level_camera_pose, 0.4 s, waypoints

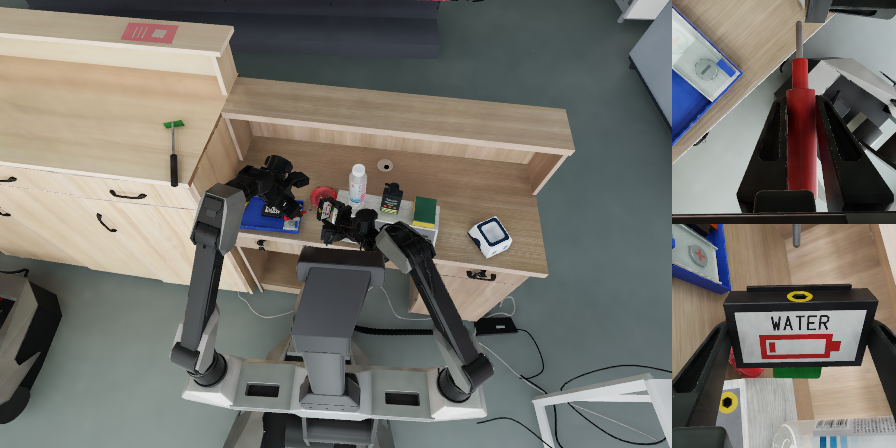R -36 957 626, -70 16 70, 19 -90 40, 76. L -123 922 593, 41 90 14, 64 -18 -74, 16. Camera 1104, -1 86 51, 100 1 0
R491739406430516570519410540076 L469731398541590514564482426016

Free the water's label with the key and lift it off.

R486730407424505564542429556035 L442750415526583550591496459000
